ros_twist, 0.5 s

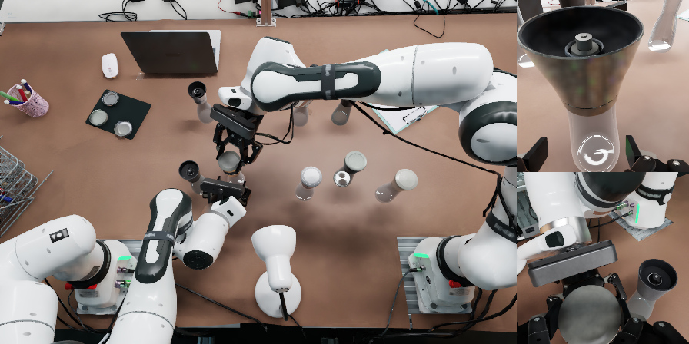R 260 120 220, -61 40 -69, 56 83 -2, 65. L 256 127 60, 77 -16 -62, -21 -98 -2, 84. Camera -44 18 1044, 32 2 -95, -1 -100 -2

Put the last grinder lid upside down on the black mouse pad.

right_twist: {linear: {x: 0.020, y: -0.005, z: 0.038}, angular: {x: -0.14, y: 0.30, z: -0.14}}
right_gripper: {position: 0.025}
left_twist: {linear: {x: -0.070, y: 0.015, z: 0.078}, angular: {x: 0.00, y: -0.01, z: 0.00}}
left_gripper: {position: 0.089}
